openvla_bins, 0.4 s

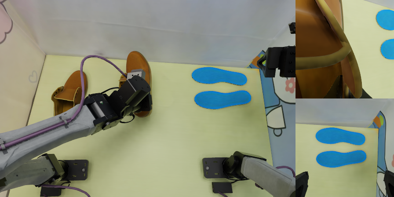R 345 -94 464, 0 -18 98, 100 -1 0, 90. L -4 -9 632, 43 -20 88, 89 -3 -45, 7. Camera 728, 1 -29 -96

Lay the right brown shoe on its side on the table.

128 128 128 128 128 128 255 192 140 110 151 181 71 0
